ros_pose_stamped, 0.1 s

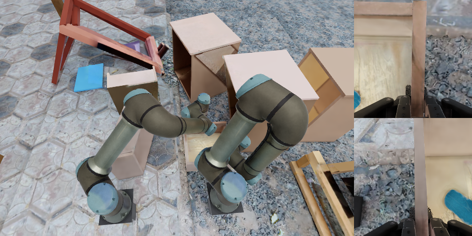R 226 -290 155, 0 35 -94, 100 -1 -1, 17. L 514 -236 151, 0 0 -100, 100 -1 0, 16. Camera -185 -31 1308, 56 -3 -83, -8 -100 -1
right_pose: {position: {x: 0.2258, y: -0.2903, z: 0.1547}, orientation: {x: -0.699, y: -0.693, z: -0.123, w: 0.126}}
right_gripper: {position: 0.0174}
left_pose: {position: {x: 0.5145, y: -0.2360, z: 0.1507}, orientation: {x: 0.712, y: 0.702, z: 0.001, w: 0.002}}
left_gripper: {position: 0.0165}

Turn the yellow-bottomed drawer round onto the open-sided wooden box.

right_pose: {position: {x: 0.2283, y: -0.2818, z: 0.1886}, orientation: {x: -0.680, y: -0.712, z: -0.121, w: 0.129}}
right_gripper: {position: 0.0000}
left_pose: {position: {x: 0.5132, y: -0.2117, z: 0.1829}, orientation: {x: 0.691, y: 0.723, z: 0.001, w: 0.002}}
left_gripper: {position: 0.0000}
